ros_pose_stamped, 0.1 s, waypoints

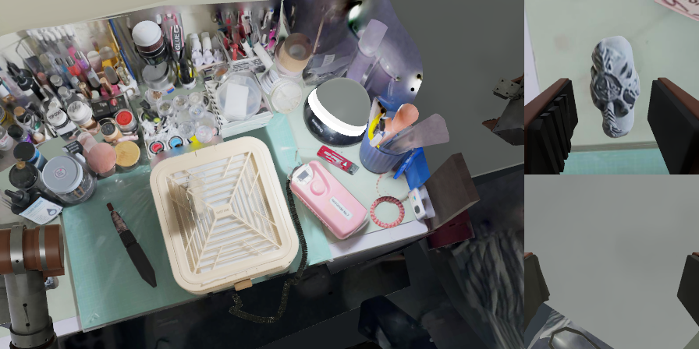R 461 -438 105, 30 2 -95, 63 -76 18, 72. L 434 433 55, 3 21 -98, 100 -10 1, 40. Camera 218 88 1021, 27 -9 -96, -32 -95 0
right_pose: {position: {x: 0.4612, y: -0.4381, z: 0.1047}, orientation: {x: 0.925, y: 0.347, z: 0.147, w: 0.044}}
right_gripper: {position: 0.0719}
left_pose: {position: {x: 0.4342, y: 0.4327, z: 0.0547}, orientation: {x: -0.736, y: -0.669, z: -0.083, w: 0.069}}
left_gripper: {position: 0.0403}

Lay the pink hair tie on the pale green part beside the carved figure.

right_pose: {position: {x: 0.4610, y: -0.4381, z: 0.1044}, orientation: {x: 0.925, y: 0.347, z: 0.147, w: 0.044}}
left_pose: {position: {x: 0.4246, y: 0.4042, z: 0.0647}, orientation: {x: -0.830, y: -0.543, z: -0.112, w: 0.065}}
left_gripper: {position: 0.0310}
